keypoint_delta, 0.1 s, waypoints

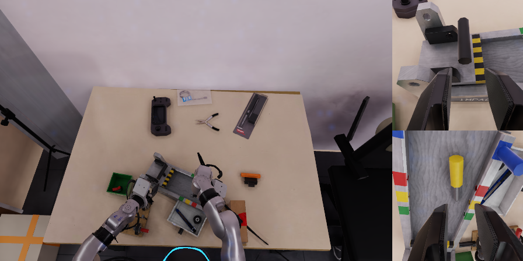R 9 959 256, -6 100 -7, -25 -8 -96, 27. L -175 972 295, 40 51 76, 88 0 -47, 32. Camera 1099, 0 88 48, 100 1 0

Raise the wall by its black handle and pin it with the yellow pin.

R501502498526499499531503507 L499500500505500498497500502
